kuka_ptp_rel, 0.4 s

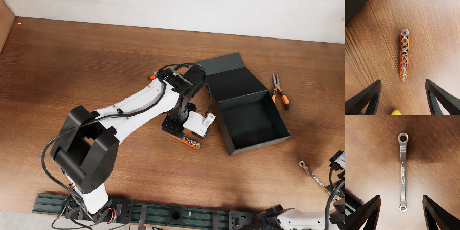R joints -64 95 61 -62 -12 -107, 142 -469 78, 14 16 -98, 68 -73 -3, 54. L joints -37 106 81 -62 10 73, 265 19 100, -7 -16 -98, -94 35 1, 61. Camera 8 32 803, 39 3 -92, 10 -100 1

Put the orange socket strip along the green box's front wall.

R: PTP_REL {A1 0.02, A2 -0.08, A3 -0.16, A4 -0.04, A5 -0.12, A6 -0.04}
R: GRIP(54.0)
L: PTP_REL {A1 0.06, A2 -0.05, A3 -2.65, A4 2.16, A5 -0.01, A6 0.14}
L: GRIP(60.3)
